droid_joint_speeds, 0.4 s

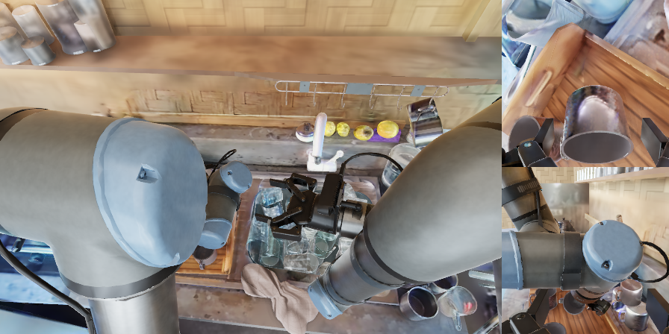R joints -52 -127 -138 75 127 -7, 393 39 286, 26 96 -15, 97 -26 0, 87. L joints -95 -119 -130 -26 132 -46, 432 305 81, 0 67 -74, 62 -58 -53, 79. Camera 70 1 870, 57 10 -82, 11 -99 -5

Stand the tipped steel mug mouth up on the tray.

[0.00, 0.00, 0.00, 0.00, 0.00, 0.00, 0.00, 0.04, -0.10, -0.06, 0.19, 0.00, 0.05, 0.10]
